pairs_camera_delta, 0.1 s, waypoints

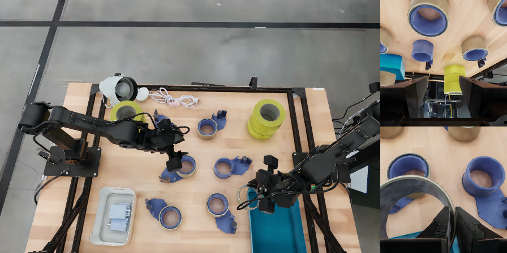R 213 201 893, -61 21 76, 21 -89 41, 5. L -24 73 922, 67 15 73, -25 -88 41, 49. Camera 1040, 0 -42 -91

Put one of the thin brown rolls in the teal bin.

R: position x=+9 y=+28 z=-20 rotation rx=+0.3 ry=-4.0 rz=-8.6 grip=-5 | L: position x=-45 y=-25 z=+6 rotation rx=-0.2 ry=-2.9 rz=-3.1 grip=-1
